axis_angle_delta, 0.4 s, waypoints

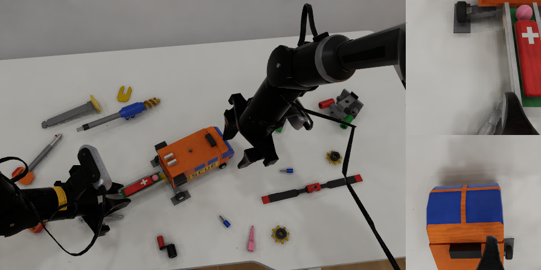R 342 -81 111, -3 31 -95, -95 -30 -6, 58. L 300 158 41, 28 -66 -70, -92 -39 0, 28. Camera 19 24 718, 51 -6 -86, -11 -99 0

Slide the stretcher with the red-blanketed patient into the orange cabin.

right position: 5.2 -7.5 -1.0; rotation: -0.79 -0.46 0.40 10.4; gripper: 6.5
left position: 0.0 0.0 0.0; rotation: -0.07 0.55 0.83 0.4; gripper: 1.6
